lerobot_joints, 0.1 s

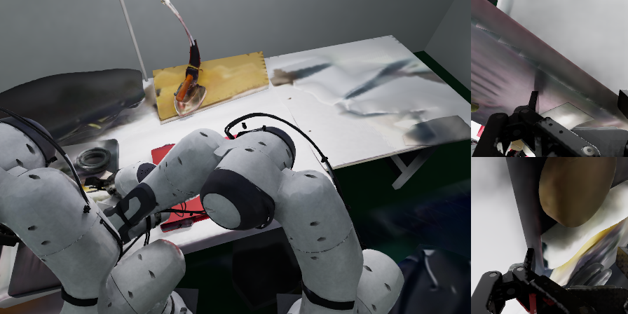R joints 43 40 24 -114 17 198 32, 349 457 110, 25 68 -69, -16 73 66, 88. L joints 44 27 33 -114 -34 104 130, 200 657 93, 21 -50 -84, 62 73 -28, 88. Camera -103 -2 957, 58 3 -81, 5 -100 0
{"right_j1.pos": 42.8, "right_j2.pos": 39.5, "right_j3.pos": 23.9, "right_j4.pos": -114.4, "right_j5.pos": 16.7, "right_j6.pos": 197.8, "right_j7.pos": 31.7, "right_grip.pos": 100, "left_j1.pos": 44.0, "left_j2.pos": 27.4, "left_j3.pos": 33.3, "left_j4.pos": -114.3, "left_j5.pos": -33.9, "left_j6.pos": 103.8, "left_j7.pos": 130.1, "left_grip.pos": 100}

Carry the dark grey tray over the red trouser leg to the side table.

{"right_j1.pos": 36.8, "right_j2.pos": 38.0, "right_j3.pos": 28.9, "right_j4.pos": -117.8, "right_j5.pos": 13.5, "right_j6.pos": 199.1, "right_j7.pos": 31.9, "right_grip.pos": 100, "left_j1.pos": 41.2, "left_j2.pos": 22.4, "left_j3.pos": 33.0, "left_j4.pos": -120.4, "left_j5.pos": -33.1, "left_j6.pos": 105.1, "left_j7.pos": 128.2, "left_grip.pos": 100}
